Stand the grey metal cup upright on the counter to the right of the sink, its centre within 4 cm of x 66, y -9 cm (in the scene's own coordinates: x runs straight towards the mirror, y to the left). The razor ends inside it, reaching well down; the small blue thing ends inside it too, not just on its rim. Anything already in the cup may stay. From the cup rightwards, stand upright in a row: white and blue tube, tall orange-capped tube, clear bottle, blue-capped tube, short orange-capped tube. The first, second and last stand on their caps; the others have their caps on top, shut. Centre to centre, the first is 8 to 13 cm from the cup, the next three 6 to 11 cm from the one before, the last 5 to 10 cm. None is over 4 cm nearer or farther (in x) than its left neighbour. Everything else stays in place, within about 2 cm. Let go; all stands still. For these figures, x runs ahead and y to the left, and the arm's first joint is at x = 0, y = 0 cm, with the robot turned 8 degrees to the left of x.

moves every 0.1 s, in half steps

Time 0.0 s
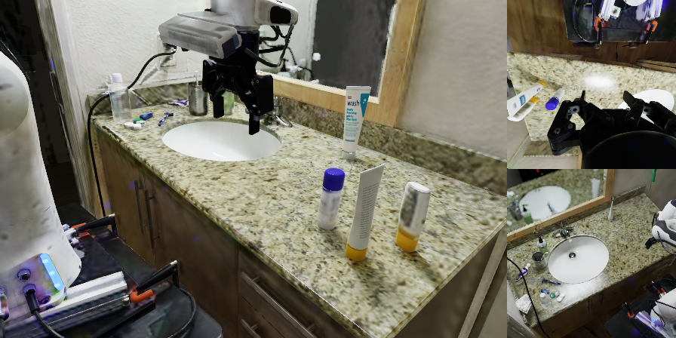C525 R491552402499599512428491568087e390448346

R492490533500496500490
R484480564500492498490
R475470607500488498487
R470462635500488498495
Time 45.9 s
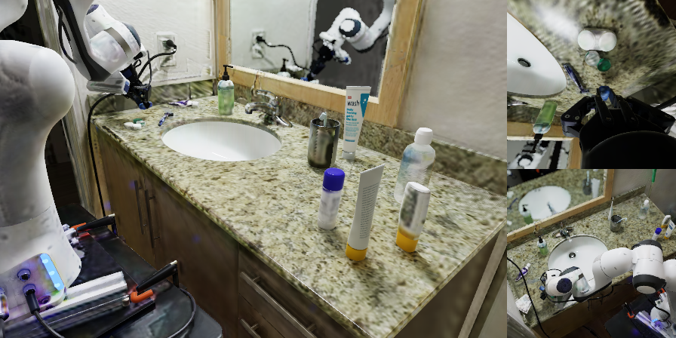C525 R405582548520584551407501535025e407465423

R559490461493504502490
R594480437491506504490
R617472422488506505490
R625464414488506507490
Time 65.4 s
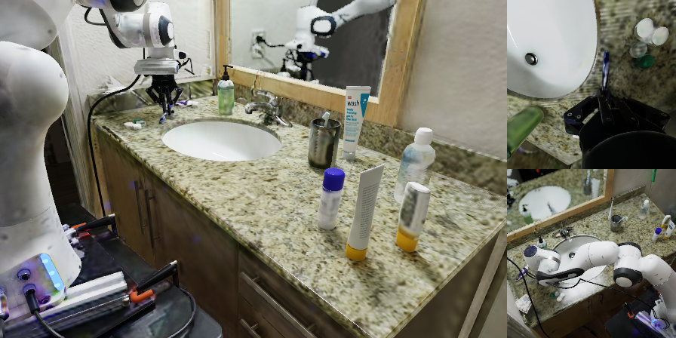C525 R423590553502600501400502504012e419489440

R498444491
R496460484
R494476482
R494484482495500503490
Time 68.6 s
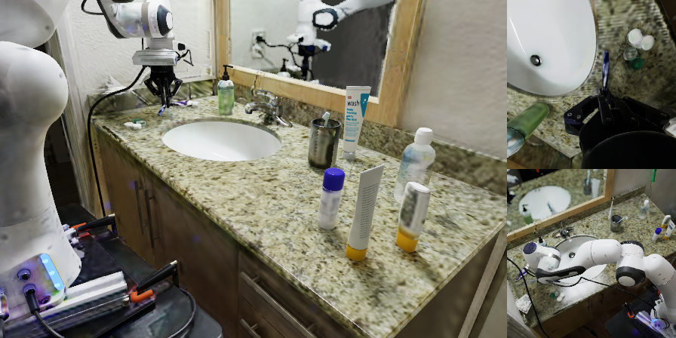C525 R423584551501600500400501504012e419484437

R557488461508520484490
R594476439515534473490
R619466421520542464490
R629454407520546460490
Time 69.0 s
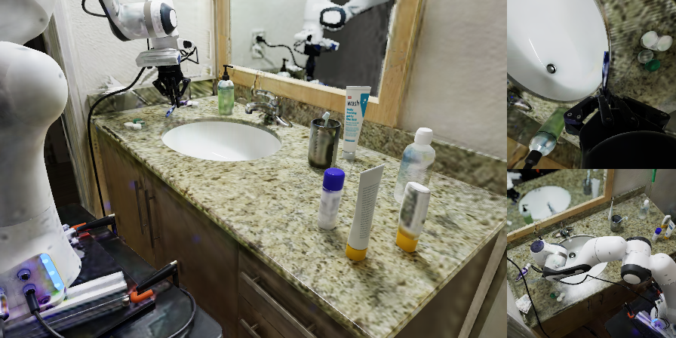C525 R436582544512599504402511519012e419476431

R628448400521548458490
R622442401523548458490
R617440406525548459490
R609438410525548459490
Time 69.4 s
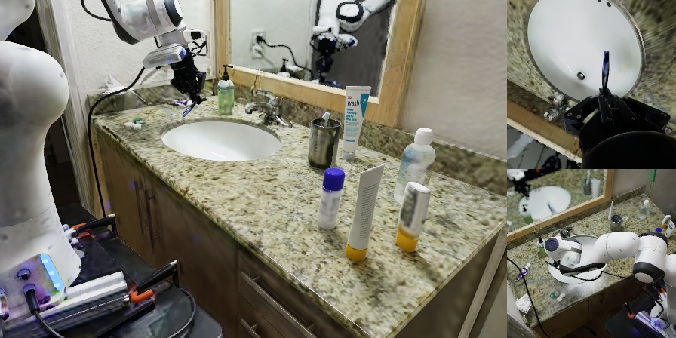C525 R457574530533594506414527544012e417464420

R608438414527546459490
R607436418527546459490
R608436422526546461490
R607434426526544461490
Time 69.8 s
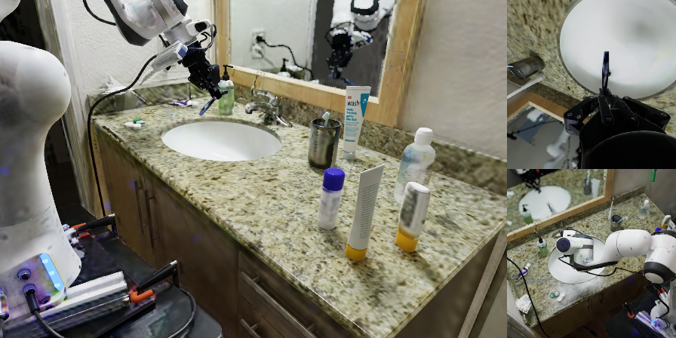C525 R473566517550587504432536563012e416457411

R608434430529544460490
R608432430527544459490
R609432429525544459490
R611430429525546459490
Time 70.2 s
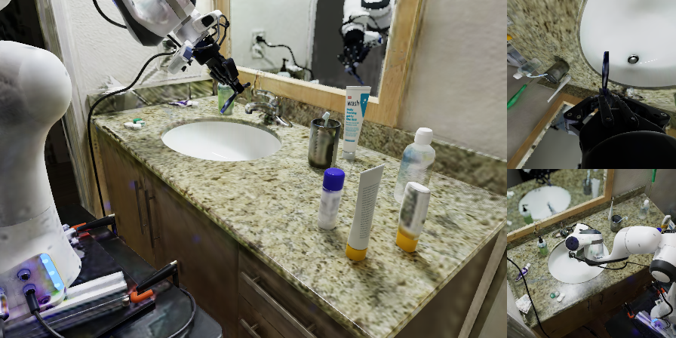C525 R493557502567574498459539583012e416453404

R612428431525546459490
R614430432525544459490
R614430434523544458490
R616432434523544456490
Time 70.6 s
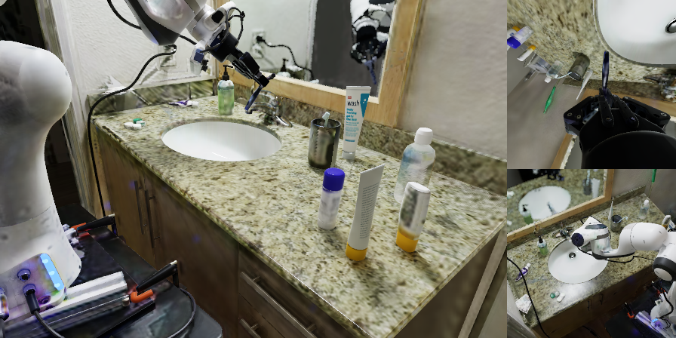C525 R510549488578561486488535593012e417451401

R618434435523544456490
R621436438523542456490
R626438441522542454490
R632442445522542454490
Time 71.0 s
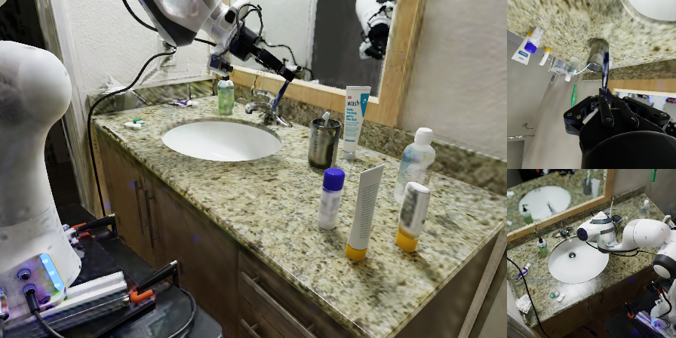C525 R524542474582550474514527595012e418451400

R636448450522542454490
R632462461520540455490
R626474468517536457490
R610486482512530462490
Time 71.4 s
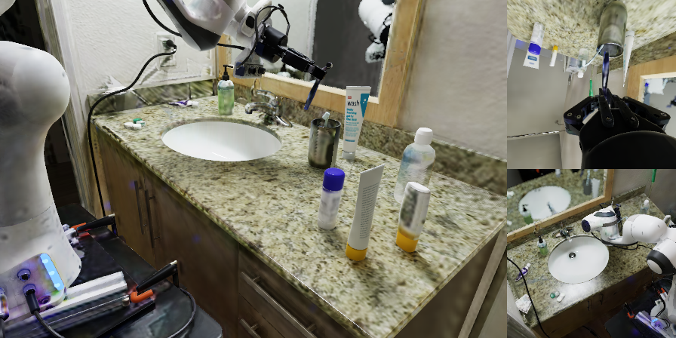C525 R542538459581539457542513590012e423454404

R599496492511524464490
R581500504508518469490
R569500511507514471490
R552494523504508476490
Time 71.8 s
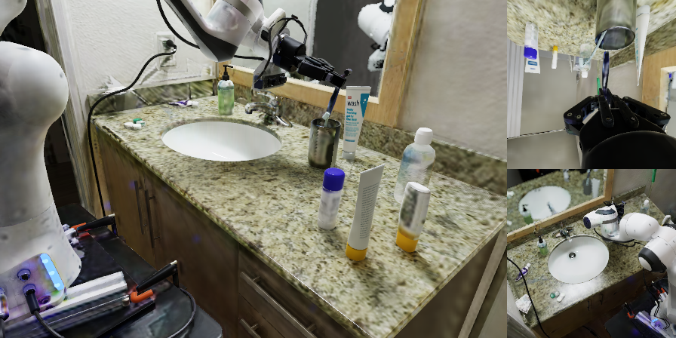C525 R552541453579533449553504585012e426459410

R537488532502502482490
R528482538500500485490
R523480539501498488490
R522480536501498488490
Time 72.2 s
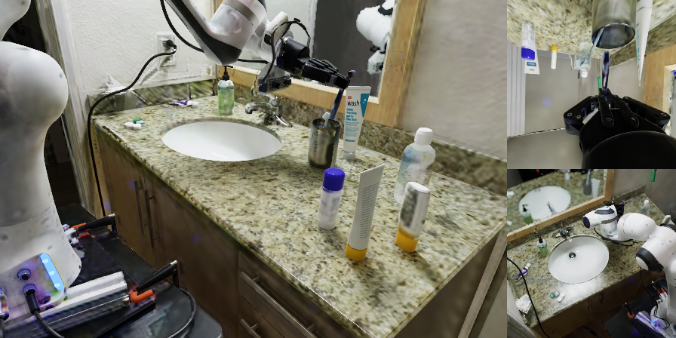C525 R553541453579531448554503584012e427460413

R520482536501498490490
R518484534501498490490
R518484534501498490490
R518486534501496490490
R518486534501496490490
R518486534501496490490
R518486534501496490490
R518486534501496490490
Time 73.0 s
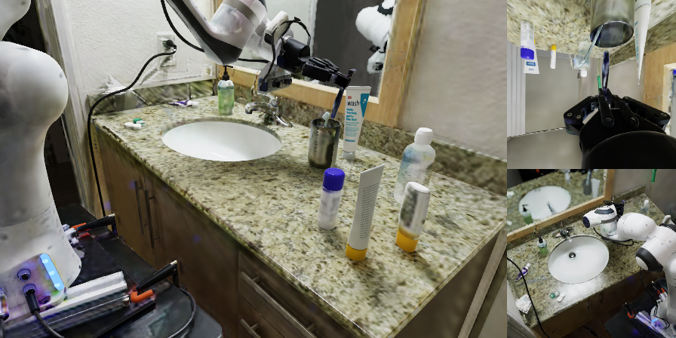C525 R554540453579531448554503584012e427460413

R517486531501496490490
R512490526500498492490
R508494517
R504494509
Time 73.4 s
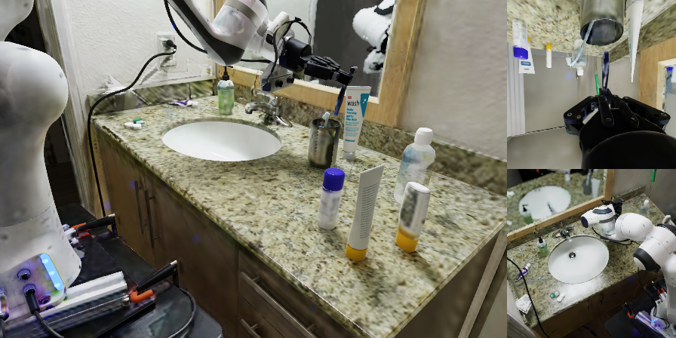C525 R555540457581529448554500584012e428462415

R502494507
R501494504
R500494502
R500494502
R500494502
R500494502
R500494502
R500494502
R493518504
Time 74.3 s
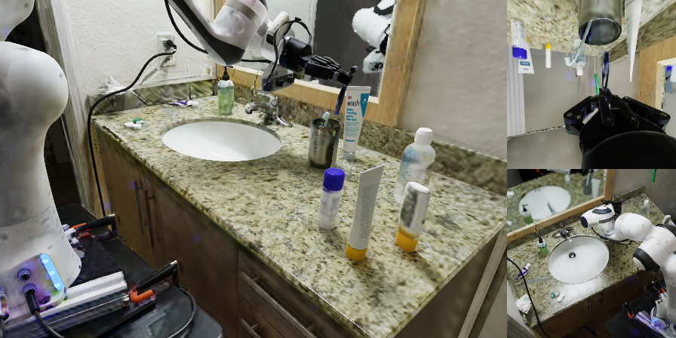C525 R556539457581528449554500584012e428463416

R487542509
R481566512
R479582511
R477586511
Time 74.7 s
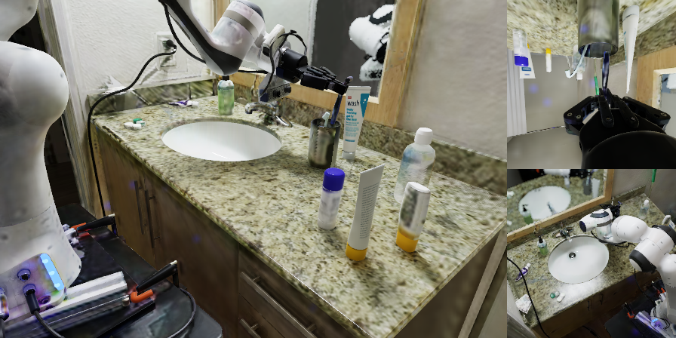C525 R554547459581526448554500584012e428466419

R477586511
R479572509
R482558506
R486546507
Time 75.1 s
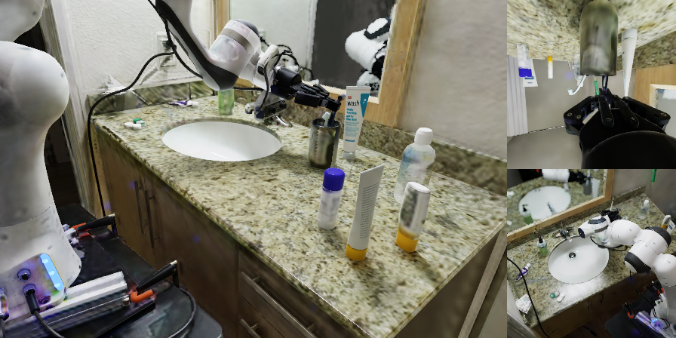C525 R551557460582525448554500584012e428470424

R488540505
R490532506505498505526
R489532503502498507526
R489532503502498507525
